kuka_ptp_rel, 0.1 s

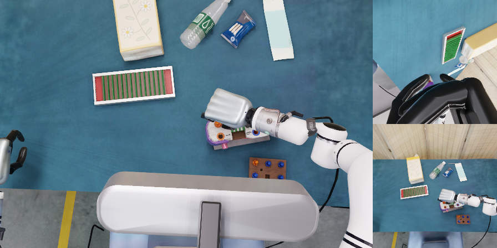R joints 74 -71 -12 -76 -105 48 21, 402 -79 138, -39 18 -90, 38 92 2, 22, tips -22 103 111, -42 122 137, -43 79 92, -54 79 74, -68 84 61. L joints -11 -69 8 -91 79 95 7, 320 420 187, 42 -61 -67, 88 9 47, 15, tips 28 98 113, 53 114 133, 49 78 87, 63 78 74, 72 83 55. Camera 209 1 1117, 19 1 -98, 3 -100 0

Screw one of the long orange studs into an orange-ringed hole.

R: PTP_REL {A1 1.03, A2 -0.84, A3 -1.72, A4 3.80, A5 -3.03, A6 2.60, A7 5.36}
R: GRIP(33.2)
R: SET_index({index_x 0.0, index_y 0.9, index_z 0.3})
L: GRIP(18.0)
